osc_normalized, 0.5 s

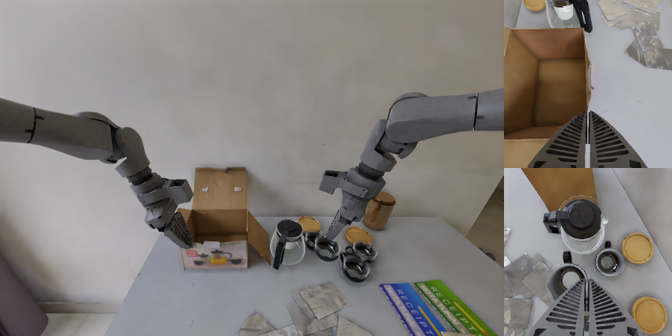R 353 -219 128, 10 19 -98, 90 -44 1, 4. L 327 218 119, -1 -34 -94, -100 1 0, 3. Base. Camera -117 25 600, 89 0 -45, 0 -100 0

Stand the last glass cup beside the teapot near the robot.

[-0.008, -0.007, -0.286, 0.003, 0.005, -0.012, 1.00, 0.000, 0.000, 0.000, 0.000, 0.000, 0.000, 1.00, 0.000, 0.000, 0.000]
